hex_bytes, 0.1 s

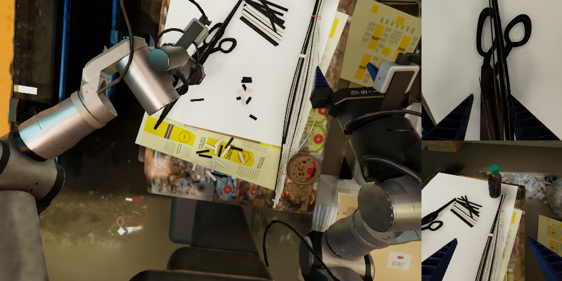R 274 486 103, -5 57 82, 100 0 6, 103. L -49 669 158, 26 91 33, 79 0 -61, 53. Camera 700, 0 100 -9, 100 0 0

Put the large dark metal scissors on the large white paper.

8008008008008008000008267F96F88008008007A6
